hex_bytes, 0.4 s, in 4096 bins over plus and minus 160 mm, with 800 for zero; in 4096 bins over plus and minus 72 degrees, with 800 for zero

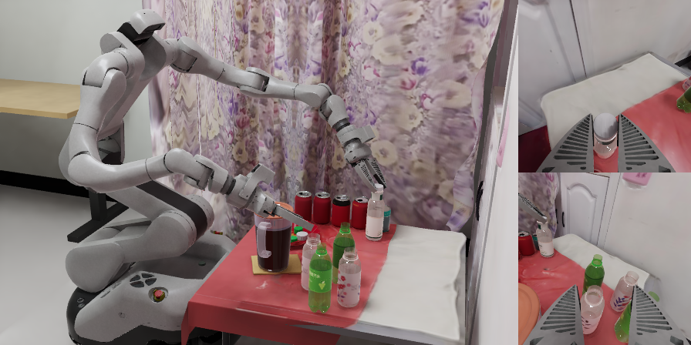R 128 702 1503, 86 50 9, 22 -21 -95, 92. L 416 730 1855, 45 71 -54, -77 0 -64, 42. Camera 930, 0 34 94, 100 0 0

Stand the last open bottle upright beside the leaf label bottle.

A965739248108526B336E9D79CE5F37E68C3802C6D
